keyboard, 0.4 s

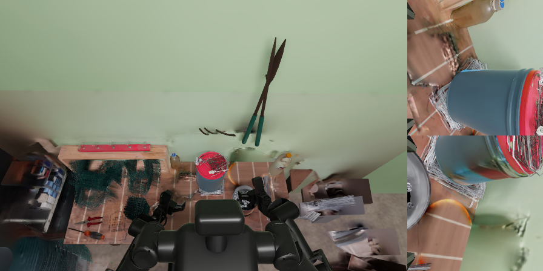R 252 1295 439, -30 69 66, 93 5 36, 107. L -137 1323 400, 40 59 70, 87 -1 -50, 107. Camera 1479, 1 86 52, 100 -1 0

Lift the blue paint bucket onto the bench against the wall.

R> a53 f8 w43 i5 q20 j3 L> d48 r4 w64 i1 e21 l1
